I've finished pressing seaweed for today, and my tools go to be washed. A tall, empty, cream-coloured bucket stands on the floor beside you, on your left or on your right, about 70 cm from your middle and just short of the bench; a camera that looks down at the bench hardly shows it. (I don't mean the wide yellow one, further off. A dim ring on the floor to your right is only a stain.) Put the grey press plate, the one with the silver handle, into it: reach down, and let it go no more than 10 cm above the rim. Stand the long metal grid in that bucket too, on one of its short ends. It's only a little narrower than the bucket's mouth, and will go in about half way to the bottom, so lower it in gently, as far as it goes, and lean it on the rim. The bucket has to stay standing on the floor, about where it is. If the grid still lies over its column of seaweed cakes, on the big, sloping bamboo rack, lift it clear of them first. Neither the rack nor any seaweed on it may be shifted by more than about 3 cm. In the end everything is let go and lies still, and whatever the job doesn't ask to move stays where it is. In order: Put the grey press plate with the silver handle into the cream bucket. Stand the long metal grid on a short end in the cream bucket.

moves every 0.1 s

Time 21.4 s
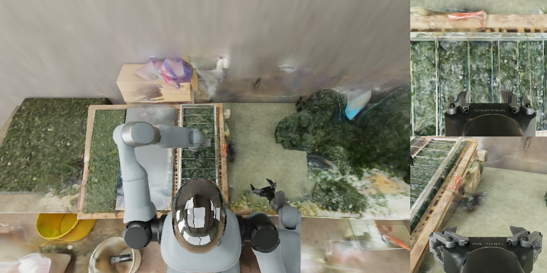C558 R572785354477555580596500527102e566749206 L485787401509597522498523403064e425649348

L502496503
L502498502
L501498502
L501499501
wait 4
L494495499
L487491497
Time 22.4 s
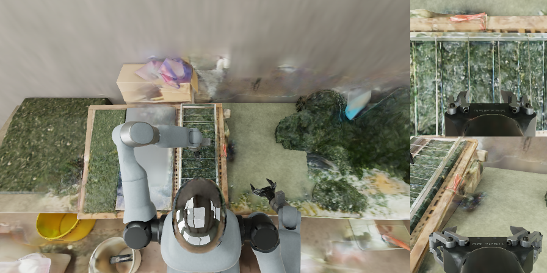C558 R572785354477555580596500527102e566749206 L484785401509597523498523403064e423648347

L475489496499498499490
L468490493498496498490
L457493490496494496490
L452496489496493494490e463490479
L445497486496492495490e464489474
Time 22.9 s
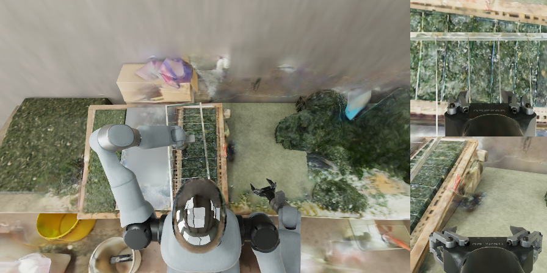C558 R572785354477555580596500527102e566749206 L468781400514597521507520402064e409644340

L443496482497493497490
L442497480498493499490
L443500479498492500490
L445502477499492500490
L445503477499492501490
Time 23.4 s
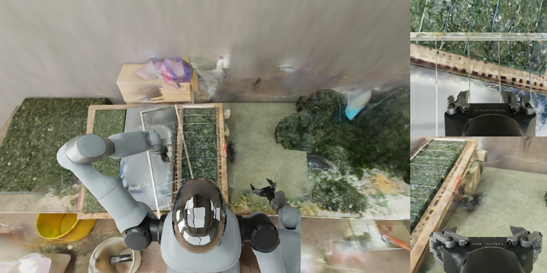C558 R572785354477555580596500527102e566749206 L435779391513597521523518404064e389640324

L446504475500492501490e477496469
L447505473500492500490
L448507470500491500490
L448508469499490500490
L450509467500490500490
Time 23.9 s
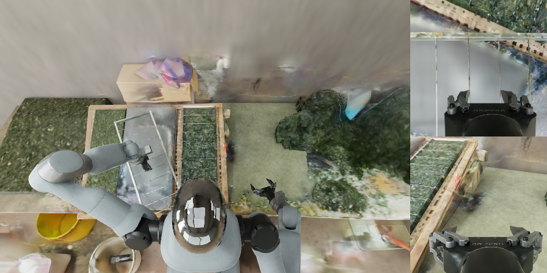C558 R572785354477555580596500527102e566749206 L407781380508597524538519409064e377640307

L451509466500490500490
L454509462500491500490
L455509460500491501490
L458509457499491501490
L461510454499491500490e499495469
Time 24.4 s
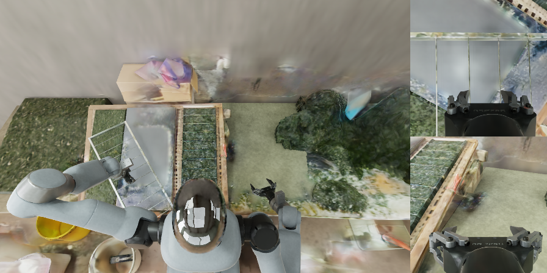C558 R572785354477555580596500527102e566749206 L383785362503596526552521417064e372638290

L463509451499491500490e502493471
L464508450500490500490
L466508448500490501490
L467508446500490501490
L469507445500491501490
